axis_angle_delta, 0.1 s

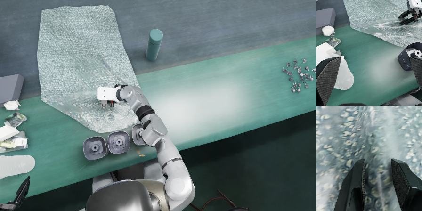R 391 16 20, 29 64 -71, 95 -24 18, 27. L 160 279 257, 75 -32 -58, -36 -93 6, 82. Camera 144 -33 847, 18 -20 -96, -27 -95 14

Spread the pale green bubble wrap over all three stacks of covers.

right position: -0.2 -0.4 1.9; rotation: -0.64 0.72 -0.25 0.9; gripper: 0.7
left position: 0.0 0.0 0.0
